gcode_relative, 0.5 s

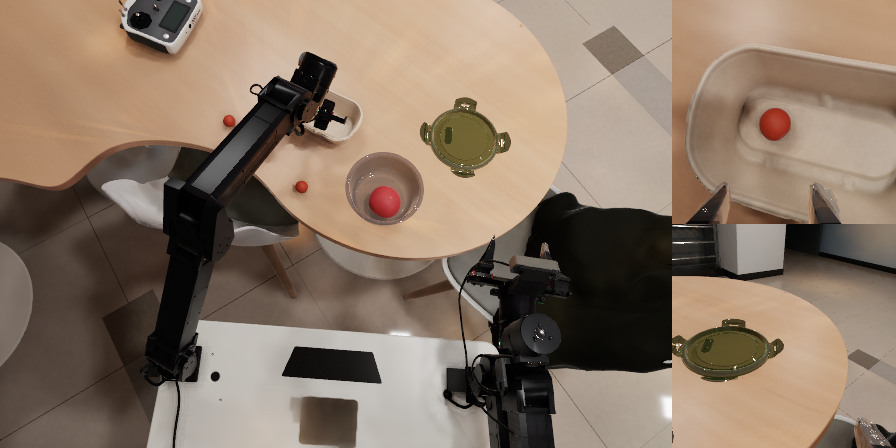R 246 -323 153, 99 -11 -11, -11 -99 3, 88. L 540 97 102, 53 3 -85, -22 -96 -17, 39. Camera 23 9 915, 30 1 -95, 7 -100 2

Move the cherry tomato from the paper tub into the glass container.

T2 G91 G1 X34.1 Y4.9 Z-50.4 A0.2 B3.0 C-6.3 S39.4
